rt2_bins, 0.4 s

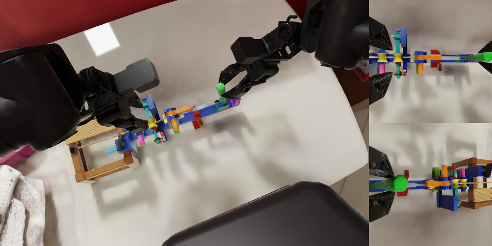R 391 -165 222, 0 54 -84, 100 0 0, 22. L 381 68 277, -1 -33 -94, -100 1 0, 39. Camera 168 29 942, 23 -8 -97, -33 -94 0

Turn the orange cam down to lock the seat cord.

0 128 146 123 94 127 128 255 123 174 136 119 128 128 147
